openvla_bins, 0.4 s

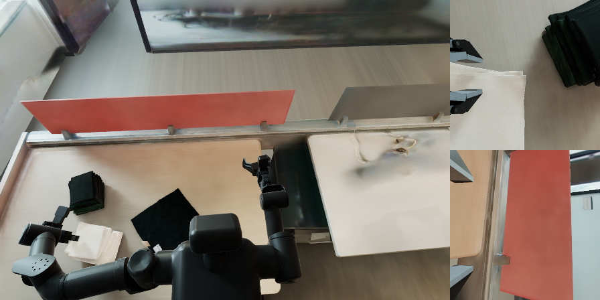R 156 32 1355, -20 -65 73, 98 -17 12, 107. L -757 435 1241, 3 40 92, 99 14 -9, 41. Camera 1402, 0 -52 -85

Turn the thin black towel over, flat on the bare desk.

128 128 128 128 128 128 255 148 110 98 127 123 120 101
